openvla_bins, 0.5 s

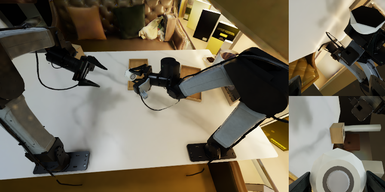R -53 -97 569, -91 -20 35, -14 -67 -73, 61. L -189 -82 504, 86 40 31, 47 -86 -20, 79. Camera 559, 2 -58 -82

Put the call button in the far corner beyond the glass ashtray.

143 89 164 94 149 169 123 128 127 131 127 126 127 205
